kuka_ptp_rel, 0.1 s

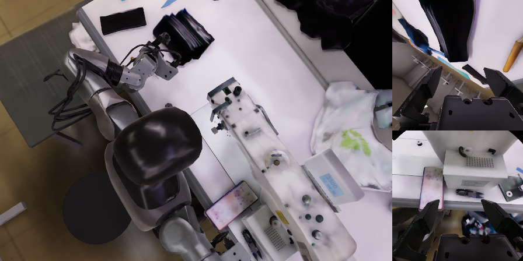R joints 62 -107 39 -29 49 -63 -33, 76 -264 93, 67 6 -74, 9 -100 0, 81. L joints 18 84 -13 -41 38 68 -41, 194 362 86, 45 54 -71, -84 0 -54, 82. Camera 55 -92 1051, 10 16 -98, 85 -53 0

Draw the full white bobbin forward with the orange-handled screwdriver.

R: GRIP(81.8)
L: PTP_REL {A1 0.39, A2 2.44, A3 -4.74, A4 0.60, A5 3.48, A6 -0.76, A7 2.13}
